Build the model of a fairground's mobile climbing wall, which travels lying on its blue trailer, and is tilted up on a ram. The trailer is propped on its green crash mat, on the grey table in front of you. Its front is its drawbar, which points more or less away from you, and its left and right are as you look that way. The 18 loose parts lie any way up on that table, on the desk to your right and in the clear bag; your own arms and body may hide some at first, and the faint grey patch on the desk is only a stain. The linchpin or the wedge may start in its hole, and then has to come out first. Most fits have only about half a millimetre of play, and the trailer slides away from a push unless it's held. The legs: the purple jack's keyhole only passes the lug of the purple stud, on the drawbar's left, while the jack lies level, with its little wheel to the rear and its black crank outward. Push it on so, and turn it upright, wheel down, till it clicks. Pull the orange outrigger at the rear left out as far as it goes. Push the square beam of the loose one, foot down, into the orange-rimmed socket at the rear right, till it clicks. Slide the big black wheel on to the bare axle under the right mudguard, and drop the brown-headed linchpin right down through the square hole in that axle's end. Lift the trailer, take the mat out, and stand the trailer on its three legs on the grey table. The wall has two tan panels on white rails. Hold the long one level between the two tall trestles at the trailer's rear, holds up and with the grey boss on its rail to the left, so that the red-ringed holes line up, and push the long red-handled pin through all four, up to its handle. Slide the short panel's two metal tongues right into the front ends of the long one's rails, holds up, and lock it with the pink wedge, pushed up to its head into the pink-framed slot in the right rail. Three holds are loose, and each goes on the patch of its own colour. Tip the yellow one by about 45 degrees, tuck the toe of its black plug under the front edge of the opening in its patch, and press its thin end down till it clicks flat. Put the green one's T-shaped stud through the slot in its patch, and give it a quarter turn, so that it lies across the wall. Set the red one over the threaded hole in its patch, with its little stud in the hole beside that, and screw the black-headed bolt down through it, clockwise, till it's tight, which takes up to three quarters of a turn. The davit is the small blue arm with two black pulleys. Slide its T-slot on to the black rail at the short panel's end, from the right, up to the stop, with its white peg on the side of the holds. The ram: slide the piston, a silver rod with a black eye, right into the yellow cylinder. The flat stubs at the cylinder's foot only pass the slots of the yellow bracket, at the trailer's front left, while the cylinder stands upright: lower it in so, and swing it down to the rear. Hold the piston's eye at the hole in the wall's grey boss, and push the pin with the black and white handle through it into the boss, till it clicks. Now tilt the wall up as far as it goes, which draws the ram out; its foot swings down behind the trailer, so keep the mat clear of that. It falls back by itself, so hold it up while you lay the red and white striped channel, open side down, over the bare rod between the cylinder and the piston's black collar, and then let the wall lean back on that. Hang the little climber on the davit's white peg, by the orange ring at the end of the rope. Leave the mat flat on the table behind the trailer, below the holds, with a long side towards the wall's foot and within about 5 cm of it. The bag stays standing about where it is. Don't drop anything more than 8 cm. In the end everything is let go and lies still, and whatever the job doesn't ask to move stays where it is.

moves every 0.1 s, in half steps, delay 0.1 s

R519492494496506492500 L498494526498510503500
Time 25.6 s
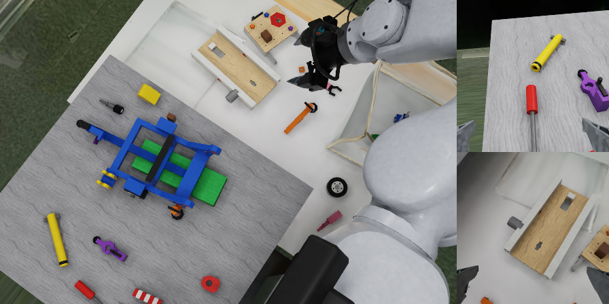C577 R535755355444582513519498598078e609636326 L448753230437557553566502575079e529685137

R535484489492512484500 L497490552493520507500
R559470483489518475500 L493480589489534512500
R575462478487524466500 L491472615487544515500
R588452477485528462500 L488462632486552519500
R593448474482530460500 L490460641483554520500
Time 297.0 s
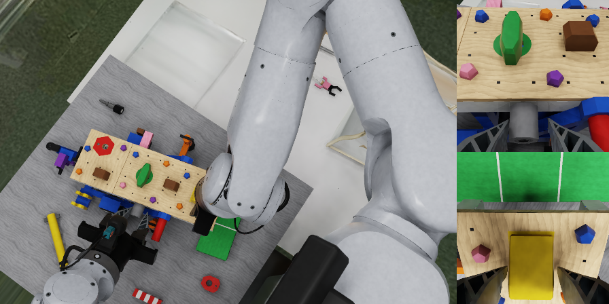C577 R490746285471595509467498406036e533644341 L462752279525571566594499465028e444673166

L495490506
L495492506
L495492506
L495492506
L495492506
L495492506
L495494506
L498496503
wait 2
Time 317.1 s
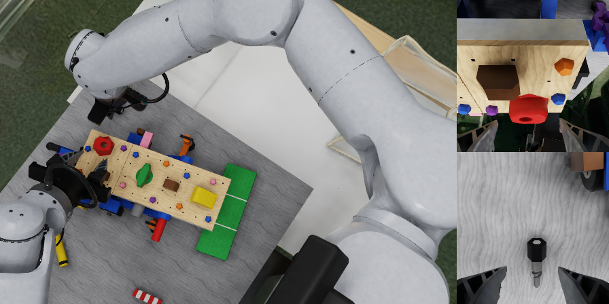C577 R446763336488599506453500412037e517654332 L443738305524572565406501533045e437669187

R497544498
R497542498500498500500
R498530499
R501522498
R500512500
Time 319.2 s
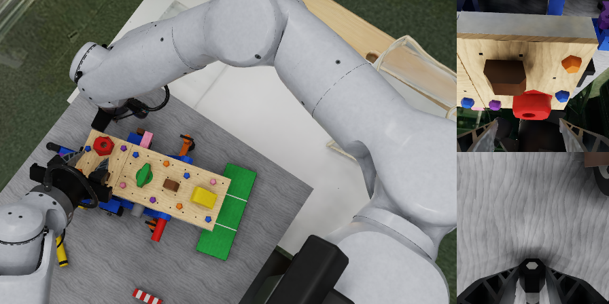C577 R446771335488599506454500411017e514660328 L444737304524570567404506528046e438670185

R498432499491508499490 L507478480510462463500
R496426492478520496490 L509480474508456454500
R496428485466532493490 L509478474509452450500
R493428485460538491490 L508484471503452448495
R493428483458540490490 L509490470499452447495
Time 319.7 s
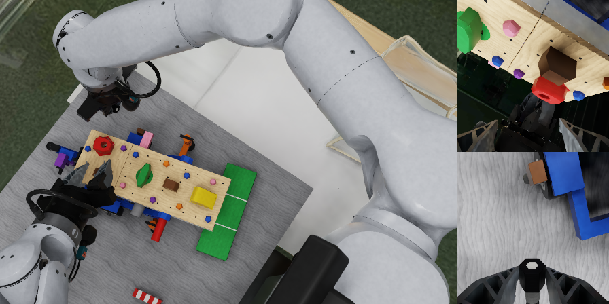C577 R446756330494599487439486422017e517653331 L446732299521556580410544493045e442675172

R493430485460540491490 L510494473494454446500
R495432484459540492490 L512500469491456441500
R496436482455542490490 L510500473491458441500
R498442482457542488490 L508502471488458442500
R500456480457542488490 L510500473487462439500
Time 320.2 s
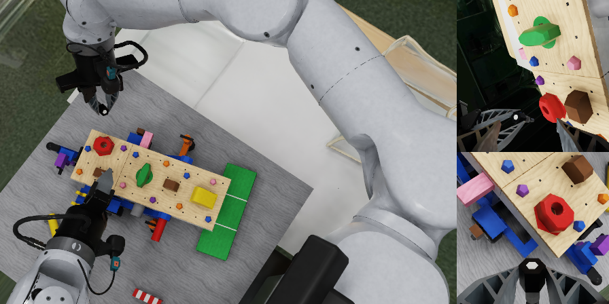C577 R445738323492586450414469460017e518653332 L449730293515552584456580459041e447677163

R500466480455542487490e525534513 L510500473489464440500e519508474
R501478481457540488490e529540514 L506502472487468439500e519508477
R501484478455540490490 L511502471490472436500
R505492479457538488490 L506502472490474436495
R505496479455540487490 L504506471489478433495
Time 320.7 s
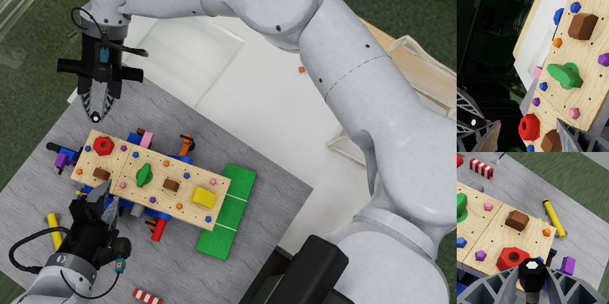C577 R444730316476562425404472507017e524660335 L453729286522550584521582446040e451677157

R505500476455540487490 L501506471491480434500
R506500477455540487490 L501510471493480435500
R505500479459536488490 L504520471497482436500
R507502483463532490490 L507530470499484437500
R505500486470526493490 L508554469503484435500
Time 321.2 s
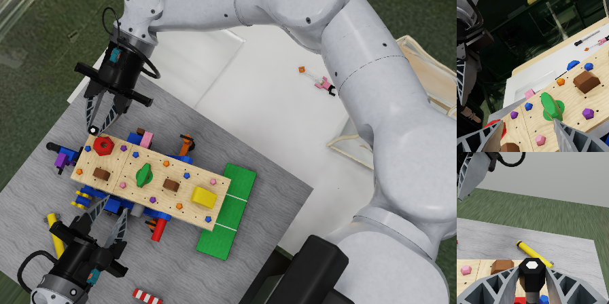C577 R443728310454534418412493547017e535667339 L456730280535535587572549451037e454679155

R507502490479520492490 L512572469509484433500
R504498495488510496490 L512584469510486438500e534568522
L512582474511488444500e538574530
L507564483510490458500
L507552487506494472500
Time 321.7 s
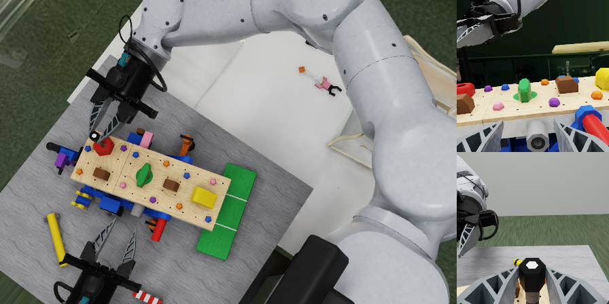C577 R444729308446526420418503557017e540670340 L458745273536506593593507464037e460690158

L505526494503498485500
L504512498
hold
hold
hold
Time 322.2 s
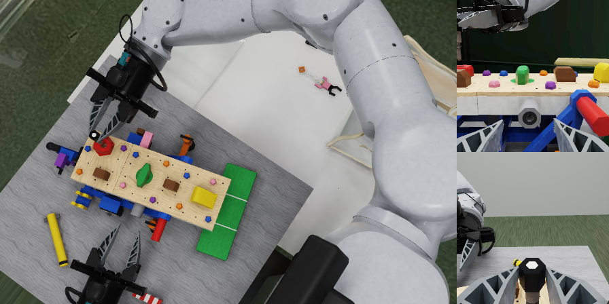C577 R444728308446526420418503557017e541670340 L459750272534500594594499466037e462696162

L503502510
L506502519502500501500
L509500531
L513500537503500502500
L511498530
L506498522
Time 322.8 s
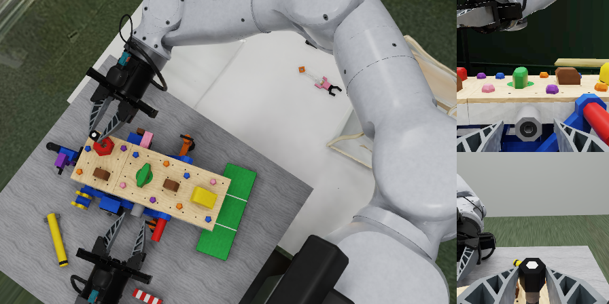C577 R444728308445526420418503557017e541670340 L461750278535499594594500465037e463698165

L502500511
L501500508e512510501
L499502504e510508500
hold
L500500500500498500463
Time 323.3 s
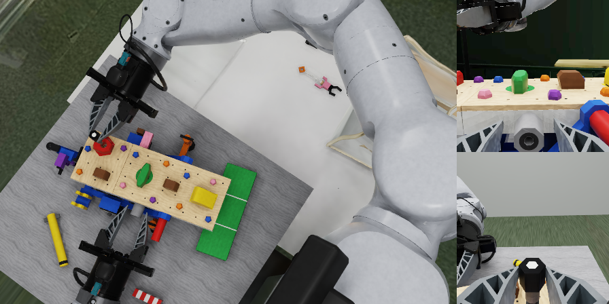C577 R444728308445526420418503557017e541670340 L462750280535499594594501465037e464700166

L500500500500500500463
L501500498500500500478
L498500499500500500481
L498500499500500500481
L498500499500500500481
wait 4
R501502498
R501504498503502500490
R502506497
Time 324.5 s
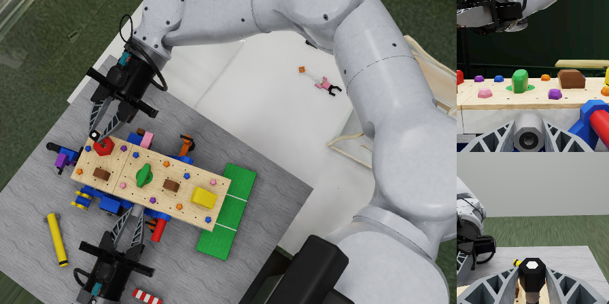C577 R444729308445526420418502557017e541670340 L462750280534499594594500466020e464700166

R505506496
R504506498
R501504498
R501504498
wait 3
R501506498
R501508498
R500508497
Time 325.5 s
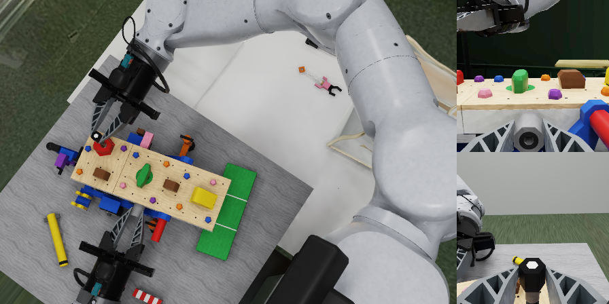C577 R445730308444526421419502558017e541670340 L462750280534499594594500466020e464700166

R501506496
R501506496
R500508497
R500506497
R501504496
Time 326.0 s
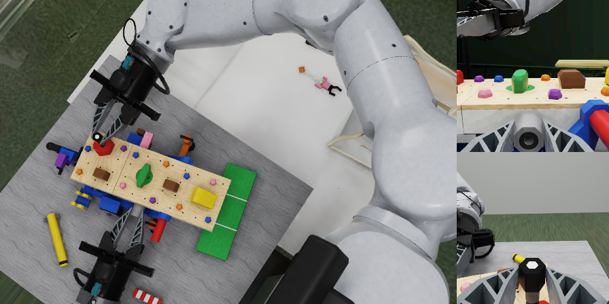C577 R445732308445527421419502558017e541671340 L462750280534499594594500466020e464700166

R500504497
R500506497
R500506497
R501506496
R500506497
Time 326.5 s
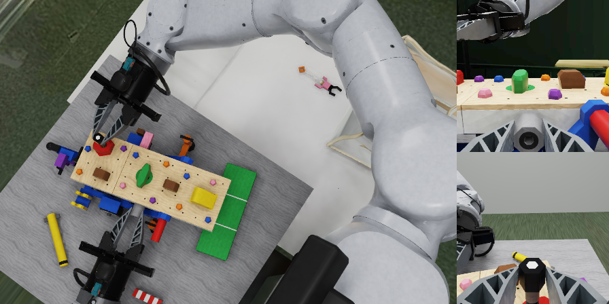C577 R445733308445527421418502558017e540672339 L462750280534499594594500466020e464700166

R500506497
R498504496
R498502496
hold
hold
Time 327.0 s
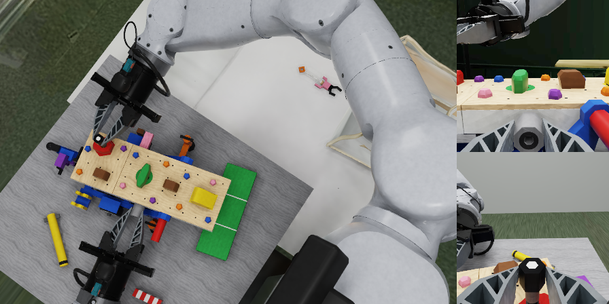C577 R445734308445527421418502558017e540672339 L462750280534499594594500466020e464700166

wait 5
R501502498
R500506500
R500506500
R500506500
R500506500
R500506500
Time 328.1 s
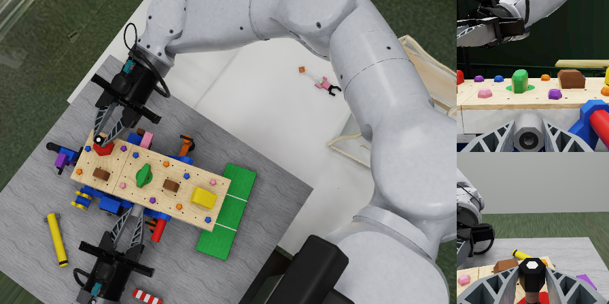C577 R445735307445526421418502558017e539673338 L462750280534499594594500466020e464700166

R500504500
R500506500
R500506500499500502490
R500506500
R502506501
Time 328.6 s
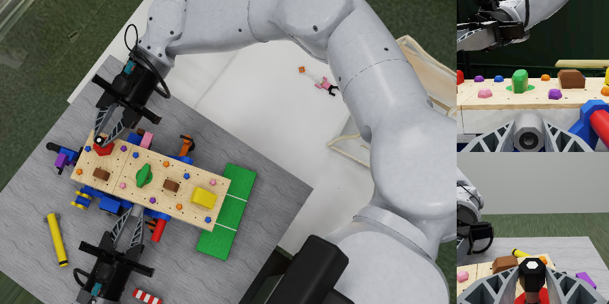C577 R444736308444526421418502558017e539674338 L462750280534499594594500466020e464700166

R502506501
R501506498
R501506498
R500506500
hold
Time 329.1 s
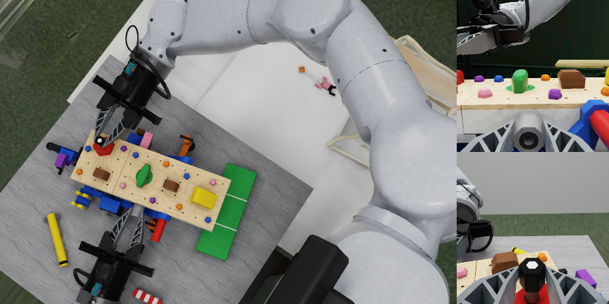C577 R444737308444526421418502558017e538675337 L462750280534499594594500466020e464700166

hold
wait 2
R501502498
R501504498
R502506501
R502508501
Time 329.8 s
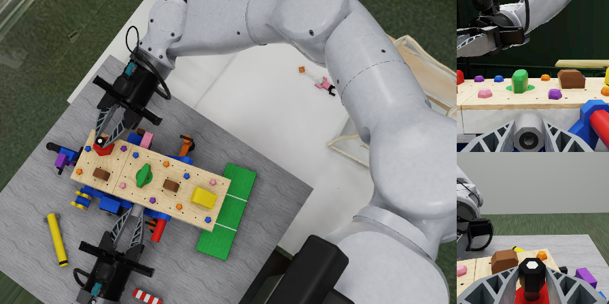C577 R444738308444526421418501558017e538675337 L462750280534499594594500466020e464700166

R501508498
R501508498
R503508500
R503508500
R503506500
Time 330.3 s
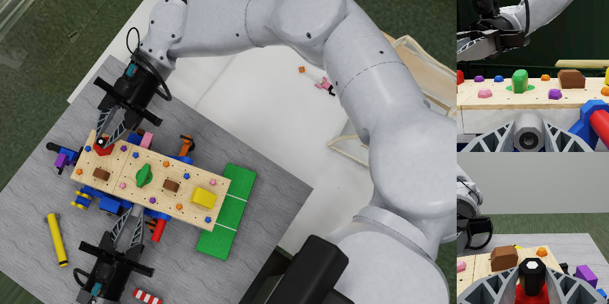C577 R445739308444525421418501558017e537676336 L462750280534499594594500466020e464700166

R501506498
R501506498
R503506500
R503506500
R503506500
R503506500
R503506500
R503506500
R503506500
R503506500
R503506500
R503506500
R503506500500500500514
R503506500500498500512
R502504501501498498509
R496496502
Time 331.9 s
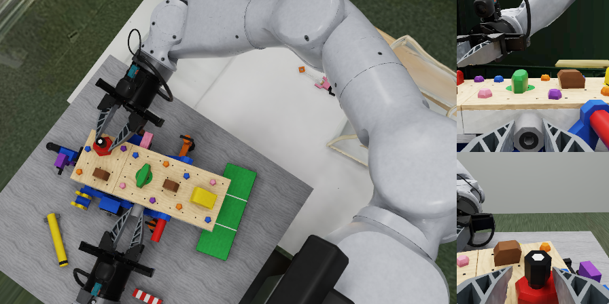C577 R445741307445526420418502557028e537677336 L462750280534499594594500466020e464700166

R496494502
R497496500
R497496500
R497496500
R496496502
R496494502
R496496502
R497496500
R499496502
R499496502
R499496502
R499496502
R498496503
R498498503
R498498503
R503490512
R510482520
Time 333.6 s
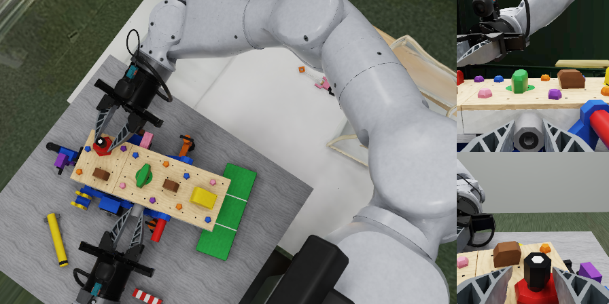C577 R445740307446526420418502557028e537676336 L462750280534499594594500466020e464700166

R512472524509496504500
R511468523520490507500
R503466517536480511500
R497468508550472516500
R492464501553468519500
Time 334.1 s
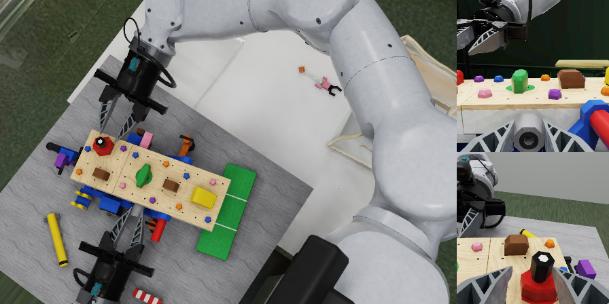C577 R448736311453540421412487546028e539669340 L462750280534499594594500466020e464700166

R492464501553468519500
R492466501551466522500
R491468499548462525500
R492472497547460527500
R492476494546458528500
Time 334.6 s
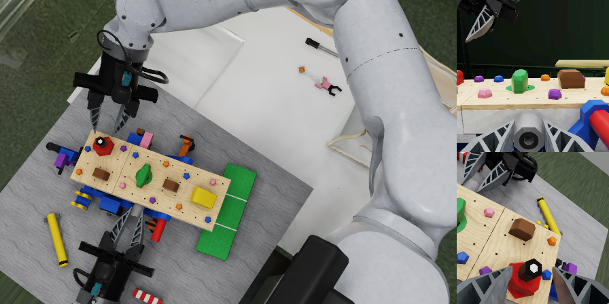C577 R448732311467568435409458502028e537655342 L462750280534499594594500466020e464700166

R493478493543454529500
R494480491541452529500
R494484491537450527500e498490499
R494486491536448526500e496496499
R493492490532446523500
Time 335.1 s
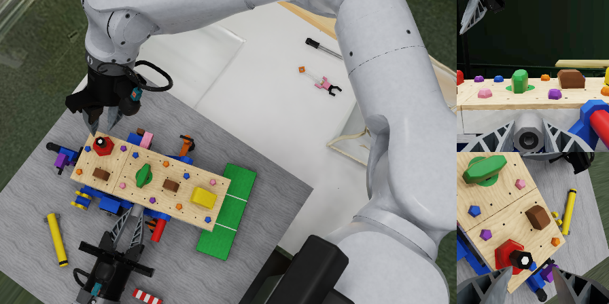C577 R447729311473584452433448447028e536648342 L462750280534499594594500466020e464700166

R497494488533442519500
R493494490533442516500
R494496488531440515500
R494500488531440508500
R498506486529442501500e447448471
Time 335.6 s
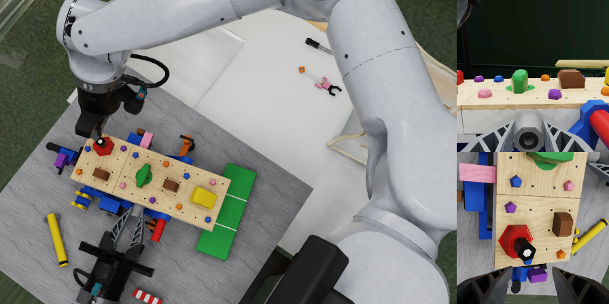C577 R446729310481593468481465408028e531647340 L462750280534499594594500466020e464700166

R493506490530444497500
R493504503537444493500
R493502500536446491500
R495504496531450491500
R494504498524464495500
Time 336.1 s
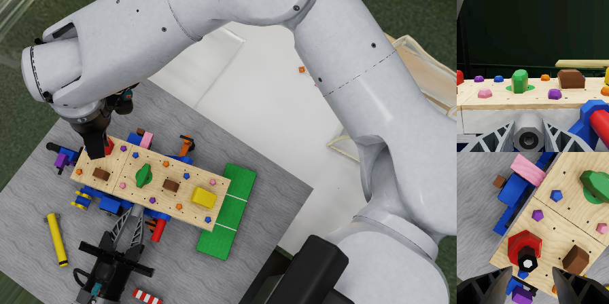C577 R446733309499600492532493406028e516633329 L462750280534499594594500466020e464700166

R495502496516474495500
R498500496508486496500e476474468
R497498498e486476478
R495494504
R496496499
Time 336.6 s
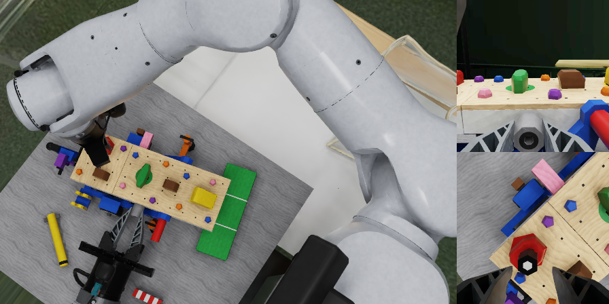C577 R446734309502600499543498410028e510629322 L462750280534499594594500466020e464700166

R497496500
R497496500
R497496500
R497496500
R497496500
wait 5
R500508500
R499518502
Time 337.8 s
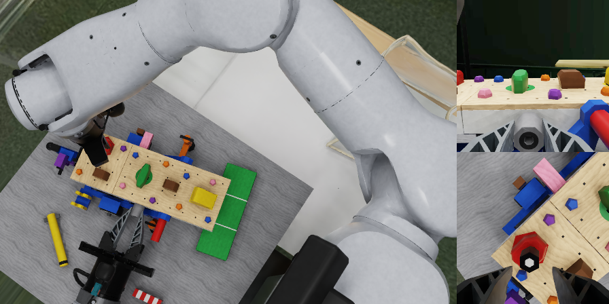C577 R446733309502600499543499410028e510629321 L462750280534499594594500466020e464700166

R499530502500498500500
R500536503e479496475
R503530500e478486469
R501516506
R499508502
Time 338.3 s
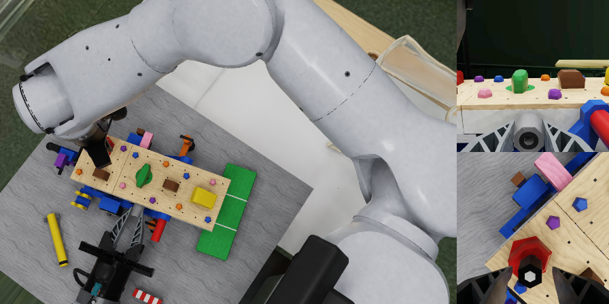C577 R445740309502600499544499410028e506629318 L462750280534499594594500466020e464700166

R503508500
R503506500e491488481
R503504500e491486481
R500500503504498501472
R500500500502500501472
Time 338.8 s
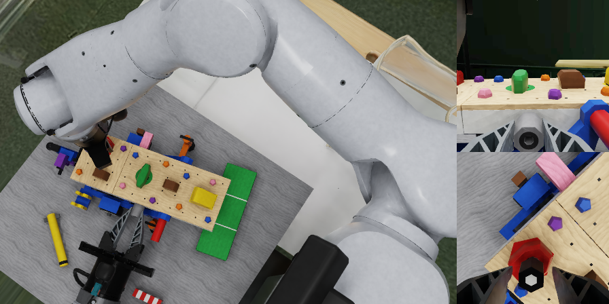C577 R445741309501600499544499410022e505628315 L462750280534499594594500466020e464700166

R503502500500500500485
R503502500500500500485
R503502500500500500485
hold
hold
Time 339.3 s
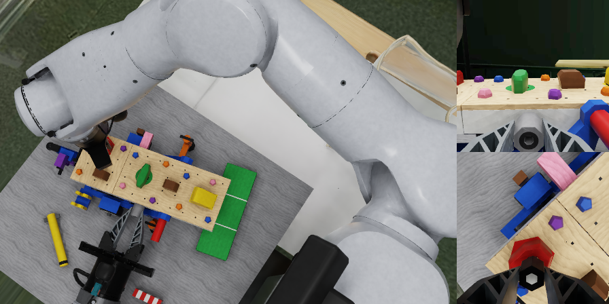C577 R445741309501600500544500410015e505627315 L462750280534499594594500466020e464700166

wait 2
R500502500498514499490
R500502500500528500490
R500504500501544498490
R500504500503556500490e488492482
R500504500502566501490e487486473
R500504500503568500490
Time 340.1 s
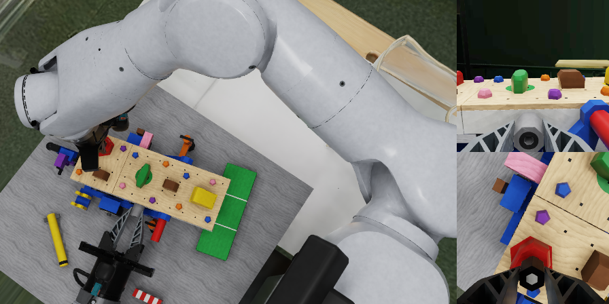C577 R445741309501600499499499400015e504627314 L462750280534499594594500466020e464700166

R500504500503570500490
R499504502504570498490
R499504502504570498490
R499506502503570500490
R500506503503572500490e503510512
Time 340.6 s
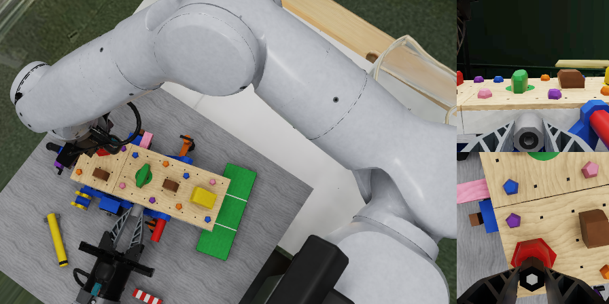C577 R445741309502600500436501423015e502626310 L462750280534499594594500466020e464700166

R500504500503572500490e506514519
R500506503500574500490
R500506503500574500490
R500506503500572500490
R500506503502572501490
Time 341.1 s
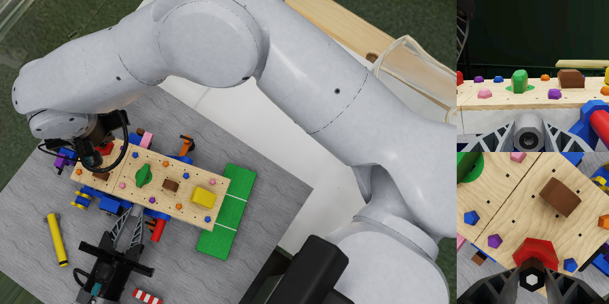C577 R445741309502600500403502475015e503628313 L461750280534499594594500466020e464700166

R500506503502574501490
R500504503502572501490e511520525
R500504503500572500490e513524529
R500506503500574500490
R500506503500574500490
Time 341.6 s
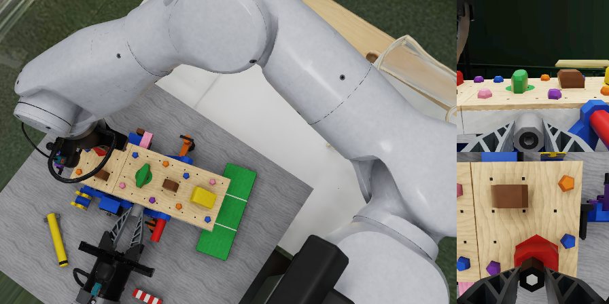C577 R445741309502600500409502542015e506631318 L461750280534499594594501466020e464700166

R500506503500572500490
R500504503502572501490
R502504501502572501490
R502504501500572500490
R500504503500574500490
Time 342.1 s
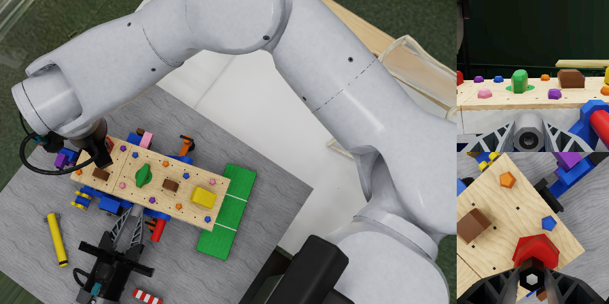C577 R445742309502600500457501590015e509637324 L461750280534499594594501466020e464700166

R500504503501576498490
R502504501503580500490e486468478
R502502501503580500490e483462473
R503502502504576498490e485470477
R502502501504558498490
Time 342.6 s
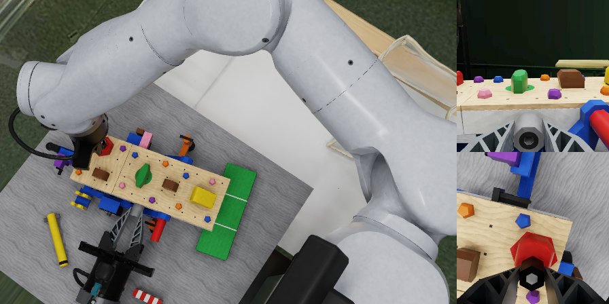C577 R445742309501600497527502596016e509634323 L461750280534499594594501466020e464700166

R502502501504534498490
R500502503503516500490
Re506510509
Re506512509
hold
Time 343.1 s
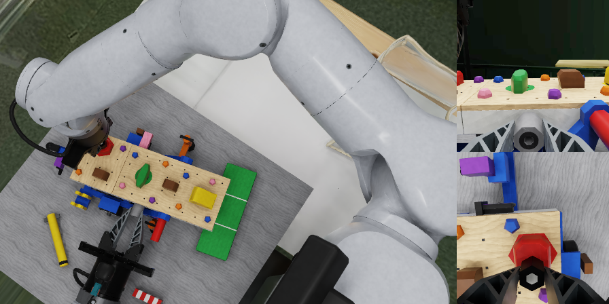C577 R445742309502600499541500591016e508633322 L461750280534499594594501466020e464700166

hold
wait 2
R502502501501514498490
R500502500501530498490
R501502498500536500490
R501504498496538502490
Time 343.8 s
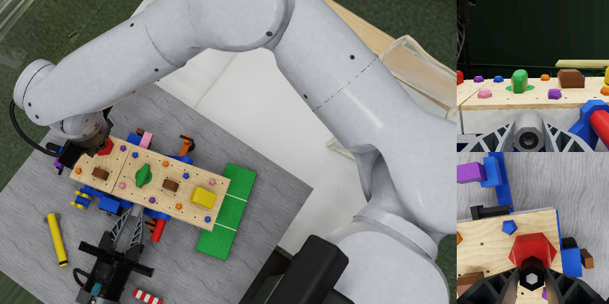C577 R445742309502600500555498583016e511641326 L461750280534499594594501466020e464700166

R501502498497536500490
R501502496497536500490
R500502497498536499490e515548511
R500502497498536499490
R500502497497522500490
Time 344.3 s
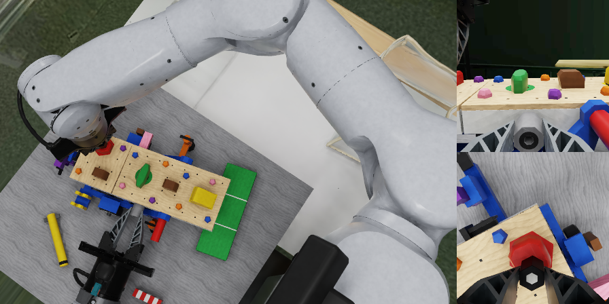C577 R445742309502600500577499563016e516652331 L461750280534499594594501466020e464700166

hold
hold
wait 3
R501502498500514500490
R501502498501530498490
R501502498501534498490
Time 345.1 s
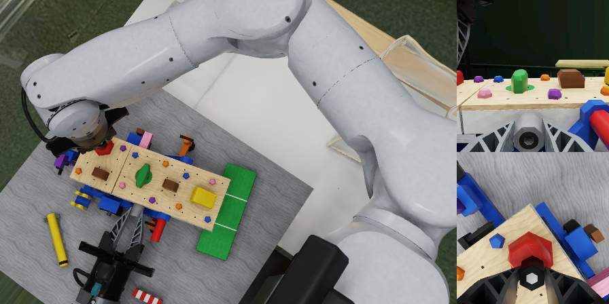C577 R445742309502600499587499549016e517656331 L461750280534499594594500466020e464700166

R500502500500534500490e508538499
R500502500500534500490e508542499
R501504498498536499490
R501502498501536498490
R501502498501536498490
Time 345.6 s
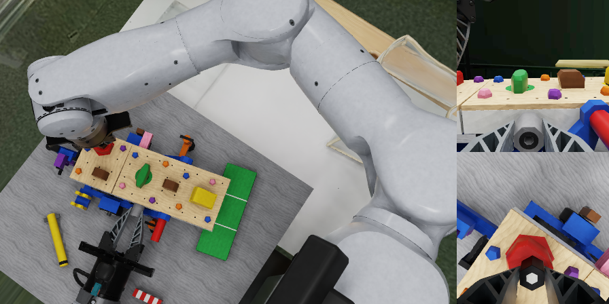C577 R445742309502600499597498522016e518662331 L461750280534499594594500466020e464700166

R501502498500520500490e504528495
Re504526495
hold
hold
hold
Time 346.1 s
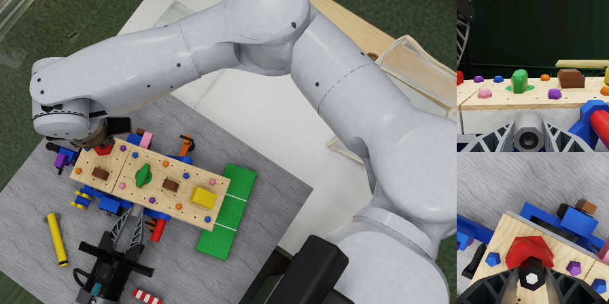C577 R445742309502600500599498510016e519665330 L461750280534499594594500466020e464700166

hold
R501502498500500497514 L502500501500500500514
R501502498500500497512 L502500501500500500512
R500500497500498500509 L500500500500500500509
R498498499
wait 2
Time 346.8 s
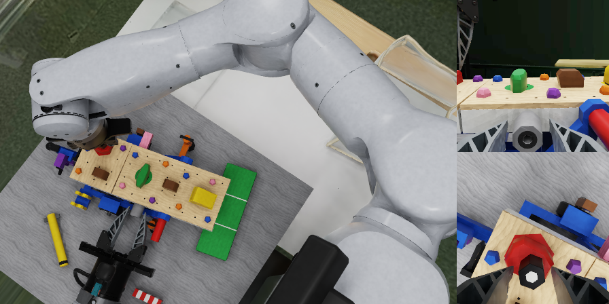C577 R445742308502600499599498510027e519665330 L462750280534499594594501466031e464700166

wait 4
R499484502 L496498492
R499468502 L493498483
R514456501499502504500 L489500470
R530452502499502509500e547498531 L489500465
R582476510500500517506e608512556 L489502467
